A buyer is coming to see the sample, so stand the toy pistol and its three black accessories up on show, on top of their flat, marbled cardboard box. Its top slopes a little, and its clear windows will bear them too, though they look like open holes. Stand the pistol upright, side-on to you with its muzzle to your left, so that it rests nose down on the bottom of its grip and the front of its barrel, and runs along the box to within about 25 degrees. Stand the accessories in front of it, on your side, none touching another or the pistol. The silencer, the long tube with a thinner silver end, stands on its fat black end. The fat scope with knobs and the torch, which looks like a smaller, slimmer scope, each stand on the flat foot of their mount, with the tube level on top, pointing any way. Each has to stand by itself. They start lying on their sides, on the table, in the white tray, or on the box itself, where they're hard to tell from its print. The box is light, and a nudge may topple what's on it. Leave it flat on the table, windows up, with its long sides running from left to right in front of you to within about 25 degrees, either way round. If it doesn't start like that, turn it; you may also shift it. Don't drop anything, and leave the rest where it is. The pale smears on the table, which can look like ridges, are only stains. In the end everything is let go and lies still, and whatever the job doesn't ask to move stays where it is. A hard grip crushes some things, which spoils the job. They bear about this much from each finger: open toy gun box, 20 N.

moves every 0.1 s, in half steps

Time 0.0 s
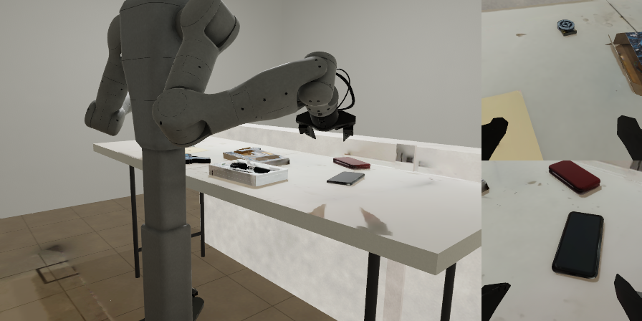C511 R564537508529559575593499464082e469518456 L439539666574559532541498409083e383526571

R488502514494488497500 L502506490505514509476
R475506526491476494500 L503514480510528516476
R459510542485462493500e519462446 L505522472512542524487e428458533
R449512550481454493500e530450432 L506528466513550531500e415444545
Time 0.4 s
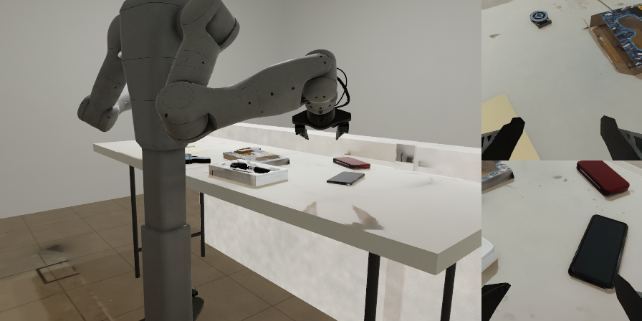C511 R558538515517564575598493484082e472514451 L441541662573566520518509402060e375521575

R440516553479450492500 L500532464516554537500
R442514555479448490500 L502530462516556535500
R444514558479448490500e571448449 L504528464517556533500e446434558
R446512558481448491500e587438450 L504528464515554533500e447424562
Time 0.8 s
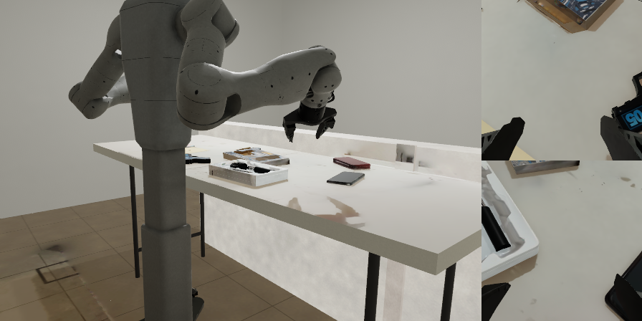C511 R549540525498573569598486517082e482507442 L442546655562578504480521404060e365511584

R448518554479448492500 L498532461516556537500
R456514556479448490500 L502528462516556535500
R456512560480448488500e632432498 L506524464517556533500e482420572
R451512561480448488500e646414512 L508522467517556531500e487408579
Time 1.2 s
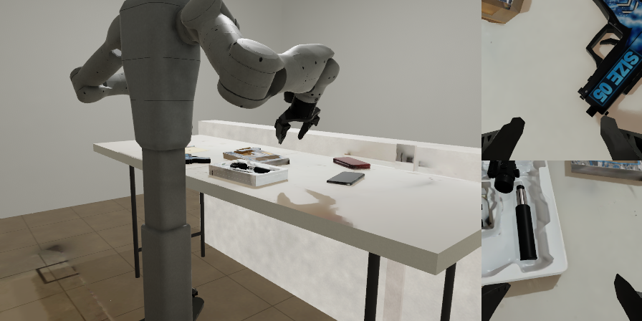C511 R538543538480584551580485557082e509493439 L443553647537592493435521427060e360496599

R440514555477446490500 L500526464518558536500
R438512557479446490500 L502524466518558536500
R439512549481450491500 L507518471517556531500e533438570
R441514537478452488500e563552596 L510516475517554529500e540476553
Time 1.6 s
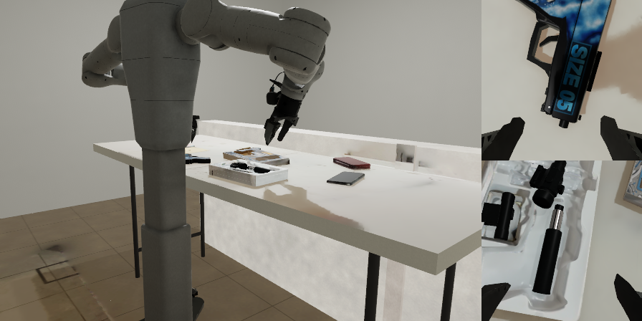C511 R526546547471591530556491582082e533480450 L442559639510599494408507461060e363484612

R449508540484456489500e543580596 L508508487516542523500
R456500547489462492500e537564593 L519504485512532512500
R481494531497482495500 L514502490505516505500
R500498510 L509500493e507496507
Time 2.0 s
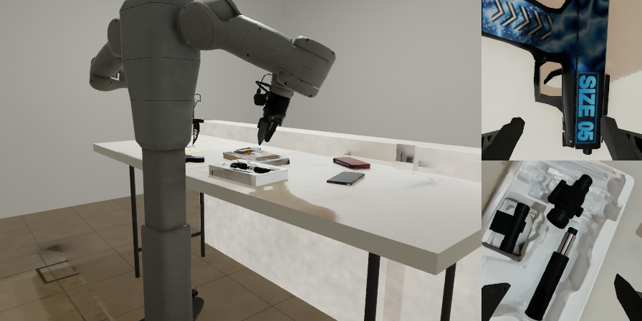C511 R519546554470594518538495592082e538491463 L444561636500600500402500479060e368486616

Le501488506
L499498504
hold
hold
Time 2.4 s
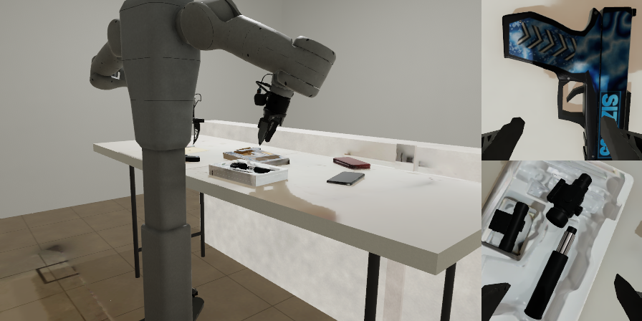C511 R520546554470594518538495592082e539491463 L444560636500600500402500479060e368485617

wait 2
L475504516
L452506531
L435512540501496504500
L433516539
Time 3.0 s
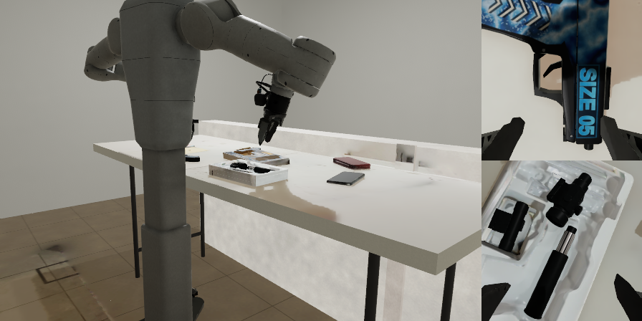C511 R520547554470594518538495592082e539491463 L436562642501600500402501478060e364477616

L456532523e491464503
L476546508e502506500
L496542499
L502536498
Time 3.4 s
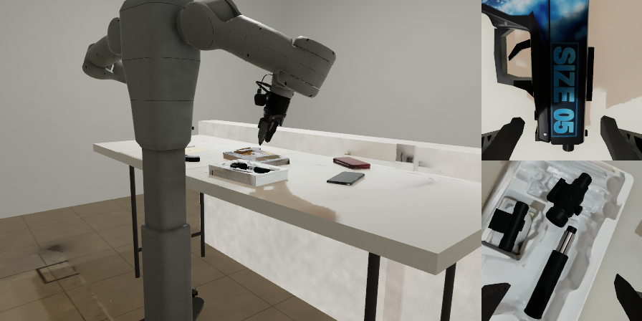C511 R520547554470594517538495592082e539491463 L432569645499600501403500478060e364476616

L502530498
L502524498
L502514498500500498460
L502504498500500498460
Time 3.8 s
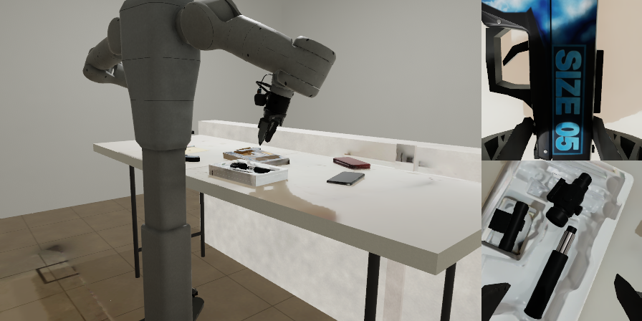C511 R520547554470594517538495592082e539491463 L432573644500600500403500478045e364479616

L498500500500500500460
L500500500500500500464
L500500498500500500464
L500500498500500500464
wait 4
L500476500
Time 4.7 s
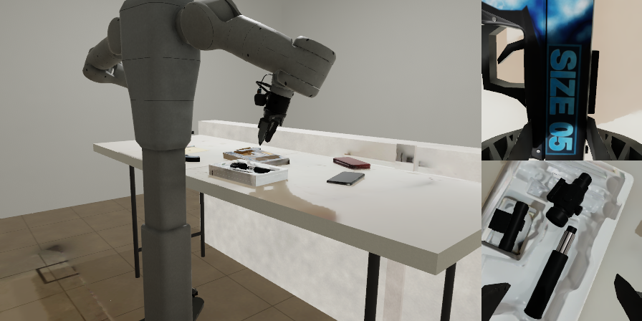C511 R520547554470594517538495592082e539491463 L432574644500600500403500478037e364479616

L502450500
R501474518509498497462 L518440503500498502490
R504448537519496497462e516468501 L534444502498496502490
R511422567531494495476e521466508 L578448495494486499490
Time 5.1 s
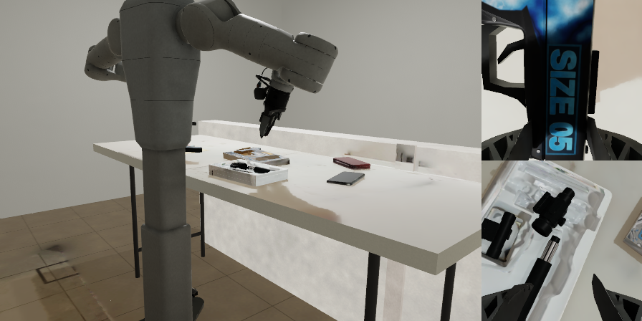C511 R520542557470593523537489592050e540488463 L434563643498600499403497476037e365477617

R521414581536494490494 L603452491492478501490
R516430600549490488500 L630452489490478498490e599504565
R510450609559488488500 L628442499492480501490e607450579
R493480600559488489500 L631434506493478503490e619434575
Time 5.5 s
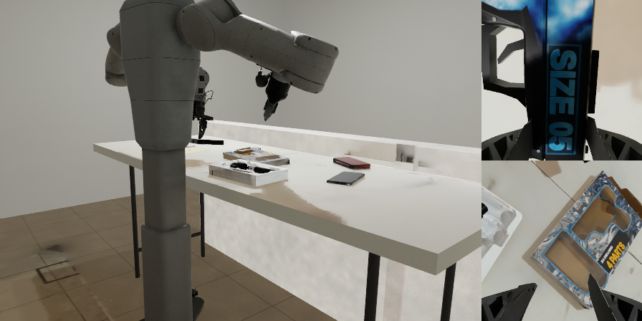C511 R523527581476579557527449582044e540489465 L455556638495599487409490459037e383481627

R480496594559488489500 L641428505495476505490e631432566
R459502578559488489500 L643426506495476505490e637432551
R447506564558488491500 L635428504495480503490
R446514566558486491500 L622440500495480503490
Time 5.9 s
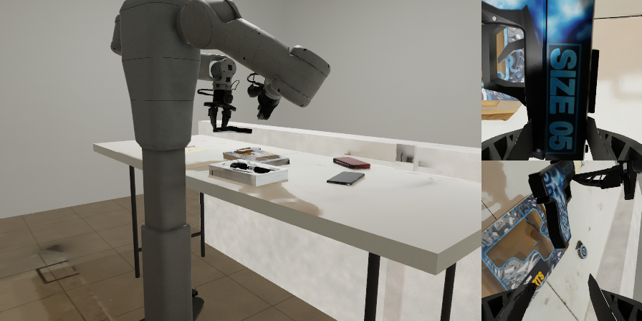C511 R517525599476547585513415551044e534497464 L481544637494598480419483444037e408470635

R461524575556488491500 L615448493493480503490
R477528563541490495500 L588458494495486503490
R488528549529494499500 L565468497498490502490
R500514526514498498500e478532521 L535482500
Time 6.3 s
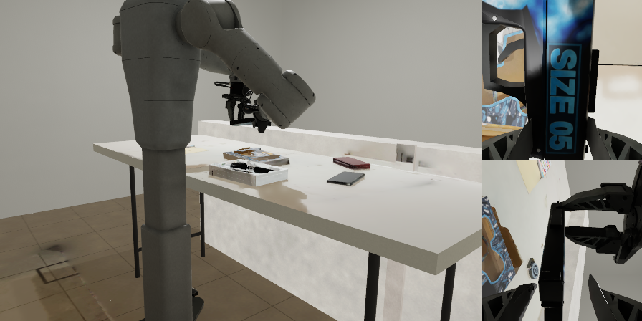C511 R512528610472524593506404526044e528509469 L496538636494597475425479437037e424464635

R501508508e489514506 L514492500
R504500501 L502498502
hold
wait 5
R497504518
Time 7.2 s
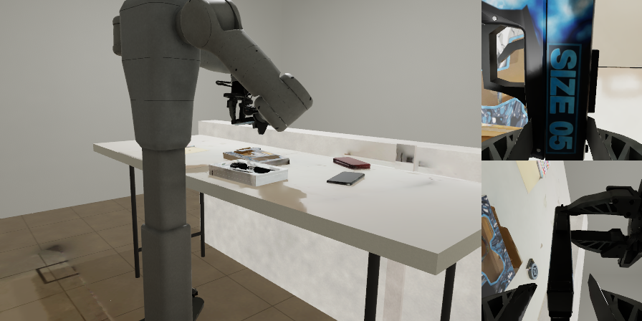C511 R512530612471522593506403525044e527511471 L497537636494597475425479437037e425463635

R492508537
R486512546
R486512546
R487512542
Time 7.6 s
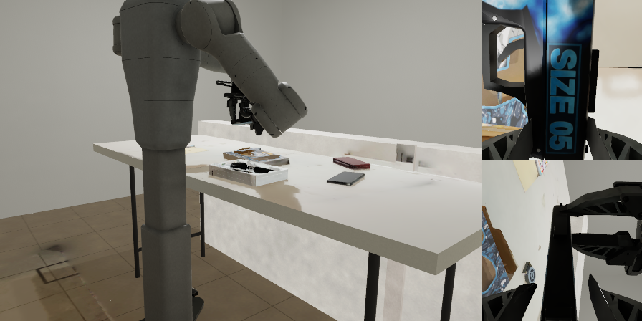C511 R510531619471522593506403525044e525515478 L497537636494597475425479437037e425463635

R488510538
R492506521500500500460
R497502508500500500460
R500502502500500500471
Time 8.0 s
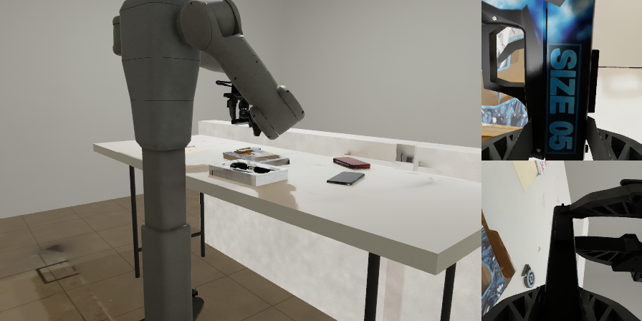C511 R509533624472522593506403525020e525517483 L497537636494597475425480437037e425463635

R500500502500500500481
R498500502500500500481
R498498502500500500481
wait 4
L500500498498500500522
L500500498498500500522
L500500498500500500518
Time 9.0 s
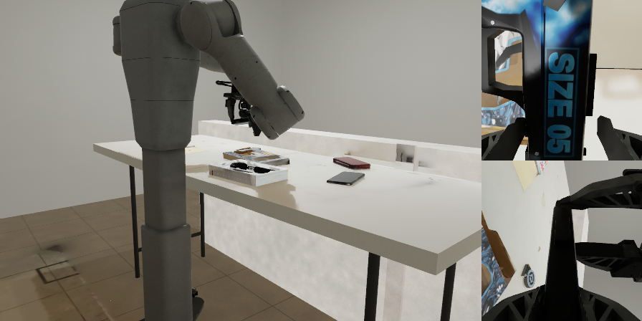C511 R509533624472523593506403525020e525517483 L498536636494597475425479437056e425463635

hold
hold
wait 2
L501482506
L502466511
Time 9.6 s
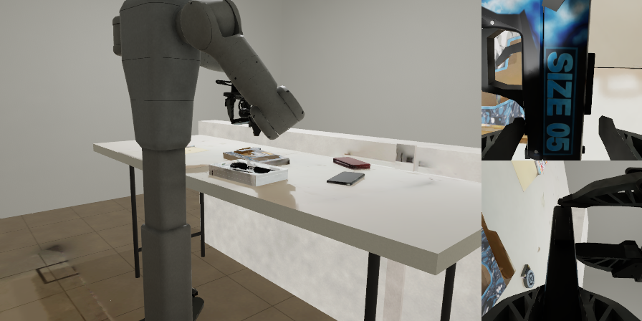C511 R509533624472522593506403525020e525517483 L497536636494597475425479437057e425462635

L505446517
L503436521e511428494
R508504503490506509490 L481426539e495414491
R513508506479512517490 L460420558
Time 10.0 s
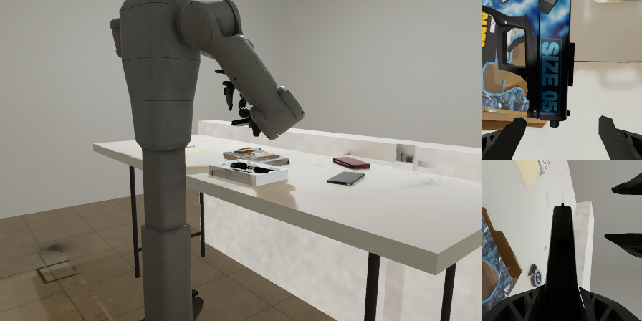C511 R509534624473527593511405531020e524517484 L495523641494596474424478438057e425448634

R522506514470520523490 L458434556
R526506516463524528490 L467452541e486444488
R526502516461526530490 L480474521e498458488
R527502519461526530490 L494486513
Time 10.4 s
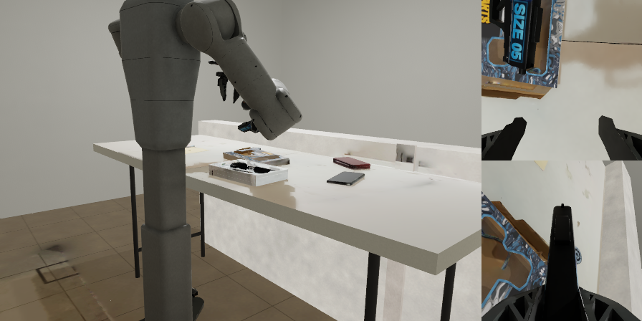C511 R514537626481546587534420550020e524518490 L489515648494597475425479437057e422438632

R525502518461526530490 L502496502
R529508519458528532490e499498579
R529506519458526532490e502490584 Le512478490
R531506519458528532490 Le514474488
